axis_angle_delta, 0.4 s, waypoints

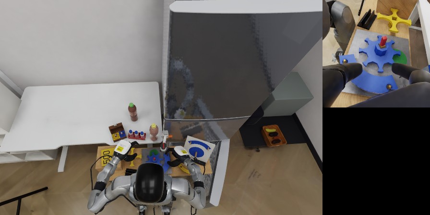R 234 -93 32, -11 75 -65, 96 25 13, 48, tips -18 91 192, -20 153 199, -18 100 111, -38 101 108, -57 105 101. L 258 123 109, 24 -65 -72, 89 -14 43, 52, tips 10 89 194, 11 156 199, 12 102 112, 31 108 109, 50 113 101. Camera -126 -32 1278, 53 0 -85, 4 -100 2

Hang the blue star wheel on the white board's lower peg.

right position: 1.1 4.9 -3.2; rotation: 0.05 0.60 0.80 4.5; gripper: 5.7; thumb: 0.0 0.1 0.0; index: 0.0 0.0 0.0; middle: 0.0 0.0 0.0; little: 0.0 0.0 0.0
left position: 0.0 4.9 1.6; rotation: -0.42 0.59 0.69 9.3; gripper: 6.0; thumb: 0.0 0.0 0.0; index: 0.0 -0.1 0.0; little: 0.0 0.0 0.0
